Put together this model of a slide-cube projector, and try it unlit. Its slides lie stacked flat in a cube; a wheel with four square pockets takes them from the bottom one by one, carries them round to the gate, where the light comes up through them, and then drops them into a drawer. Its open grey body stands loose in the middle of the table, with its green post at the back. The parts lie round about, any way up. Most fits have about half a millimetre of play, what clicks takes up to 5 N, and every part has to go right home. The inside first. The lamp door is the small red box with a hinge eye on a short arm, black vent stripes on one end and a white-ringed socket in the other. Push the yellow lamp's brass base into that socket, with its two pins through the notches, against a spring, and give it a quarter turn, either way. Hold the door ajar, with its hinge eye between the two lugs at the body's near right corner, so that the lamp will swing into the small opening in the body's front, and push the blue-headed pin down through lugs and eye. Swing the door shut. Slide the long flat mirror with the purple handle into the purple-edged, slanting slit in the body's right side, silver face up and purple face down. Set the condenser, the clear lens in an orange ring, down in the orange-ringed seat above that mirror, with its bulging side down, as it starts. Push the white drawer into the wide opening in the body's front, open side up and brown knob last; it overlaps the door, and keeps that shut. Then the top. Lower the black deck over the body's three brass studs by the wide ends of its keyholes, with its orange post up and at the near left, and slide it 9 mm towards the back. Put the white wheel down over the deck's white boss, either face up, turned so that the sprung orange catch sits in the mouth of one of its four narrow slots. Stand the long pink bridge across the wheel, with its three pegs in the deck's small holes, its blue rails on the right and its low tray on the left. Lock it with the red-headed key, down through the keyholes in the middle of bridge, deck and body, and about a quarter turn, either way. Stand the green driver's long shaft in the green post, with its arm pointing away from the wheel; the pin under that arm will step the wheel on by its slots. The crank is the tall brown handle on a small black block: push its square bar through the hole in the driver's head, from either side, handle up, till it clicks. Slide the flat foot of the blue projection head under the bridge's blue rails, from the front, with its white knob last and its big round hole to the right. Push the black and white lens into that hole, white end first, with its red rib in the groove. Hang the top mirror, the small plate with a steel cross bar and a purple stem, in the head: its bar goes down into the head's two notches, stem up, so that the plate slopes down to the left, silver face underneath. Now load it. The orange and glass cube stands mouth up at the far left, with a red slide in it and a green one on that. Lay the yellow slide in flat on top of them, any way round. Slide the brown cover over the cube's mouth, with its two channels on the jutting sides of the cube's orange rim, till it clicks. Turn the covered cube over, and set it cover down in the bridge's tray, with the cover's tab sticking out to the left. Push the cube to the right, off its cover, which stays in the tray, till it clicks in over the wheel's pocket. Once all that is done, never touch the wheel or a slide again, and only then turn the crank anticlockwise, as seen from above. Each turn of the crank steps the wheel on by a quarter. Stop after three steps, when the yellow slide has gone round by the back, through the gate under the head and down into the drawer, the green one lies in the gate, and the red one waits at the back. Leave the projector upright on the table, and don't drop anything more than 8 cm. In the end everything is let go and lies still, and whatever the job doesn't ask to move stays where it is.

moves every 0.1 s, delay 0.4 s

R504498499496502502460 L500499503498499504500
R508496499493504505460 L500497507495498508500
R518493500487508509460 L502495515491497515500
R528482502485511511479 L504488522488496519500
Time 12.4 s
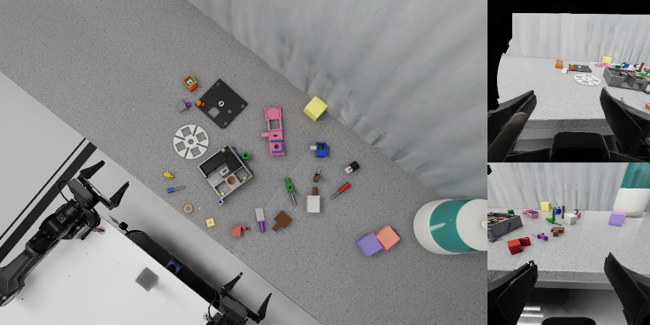C581 R517863217558522578581495442098 L406855301567510574574498433099

R542478510483511515492 L510489533484497524500
R551482517480511518500 L515493541481499528500
R522484532485495512500 L534496529486511526500
R488483544492480507500 L551497512490522522500
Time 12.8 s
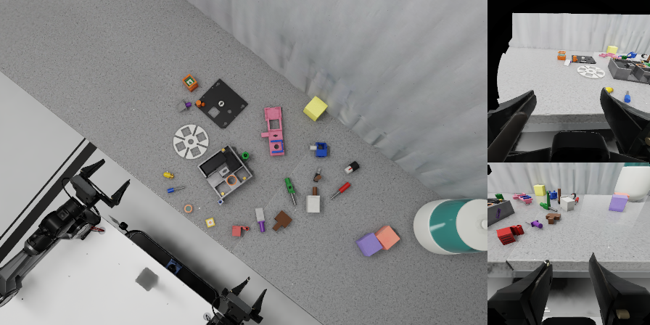C581 R520868215558542569578495437045 L407857305562528573576503435099

R459483549497470502500 L562496493495531518500
R448480549500467500500 L565494482497535515500
R446479550499467501500 L560492485494536515500
R447479552497467502500 L556491492491535515500
